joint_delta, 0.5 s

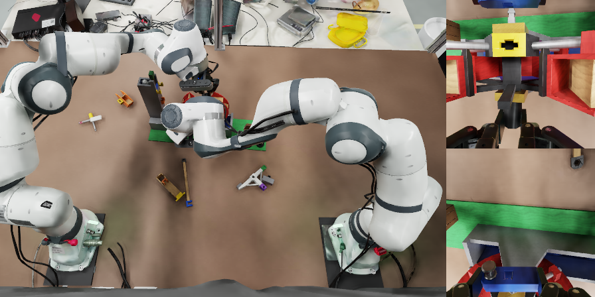R joints 45 39 27 -87 -53 112 -87, 393 63 153, 47 -19 -86, 8 98 -17, 65. L joints -6 41 -42 -91 23 127 132, 538 53 153, -2 -17 -99, 8 98 -17, 23. Camera -186 -5 1092, 45 -1 -90, 1 -100 2

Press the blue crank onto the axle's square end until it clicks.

R503507499506495498500460 L498494496485497493495477
